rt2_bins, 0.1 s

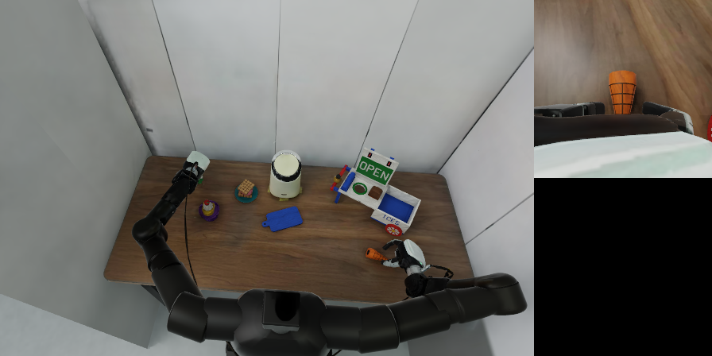R 316 -387 40, 17 66 -73, 97 -25 0, 44, tips -43 123 171, -42 191 164, -32 123 100, -54 126 97, -74 129 93. L 604 373 58, 1 28 -96, 95 -29 -7, 47, tips 12 120 181, 13 189 175, 16 127 110, 35 129 106, 53 131 102. Camera -137 25 1165, 57 4 -82, 6 -100 0

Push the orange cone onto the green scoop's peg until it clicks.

0 129 130 125 127 127 128 117 128 128 128 128 128 128 128 128 128 128 128 128 128 128 128 128 128 128 128 128 128 255 128 128 128 128 128 128 128 128 128 128 128 128 128 128 128
